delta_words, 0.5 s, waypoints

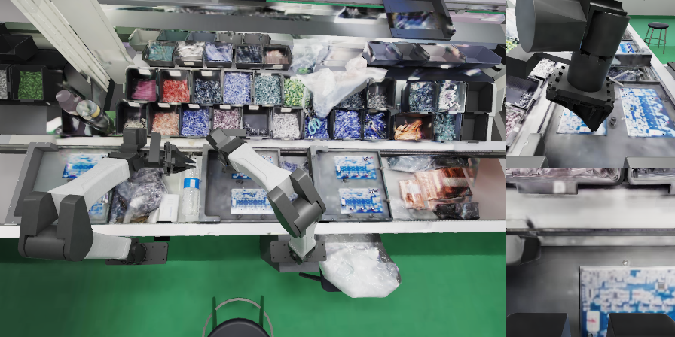R -24 828 254, 2 96 28, 100 -2 1, 4. L -167 756 255, 97 23 6, 6 -1 -100, 15. Camera 956, 6 95 31, 100 -6 0

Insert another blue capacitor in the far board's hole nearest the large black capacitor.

R tipleft 1 open 20 L up 21 away 15 tipnear 3 ccw 2 tipleft 3 close 1
